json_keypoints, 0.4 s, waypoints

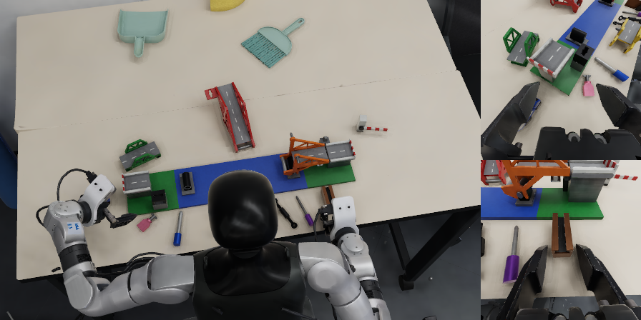R 220 -229 10, 87 8 -49, 8 -100 -1, 39. L 258 262 65, 42 -67 -62, -82 -57 5, 85. Camera -355 48 1332, 48 -5 -87, -10 -100 0
{"right": {"points": [116.0, -237.9, 68.8, 217.7, -199.3, 10.0, 222.6, -258.3, 9.6]}, "left": {"points": [207.7, 341.6, 139.3, 214.9, 232.0, 68.1, 301.0, 291.1, 62.6]}}

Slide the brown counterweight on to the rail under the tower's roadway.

{"right": {"points": [116.9, -238.1, 68.5, 219.5, -213.4, 9.3, 222.1, -244.7, 9.1]}, "left": {"points": [207.7, 341.5, 139.4, 215.0, 231.9, 68.2, 301.0, 291.1, 62.7]}}
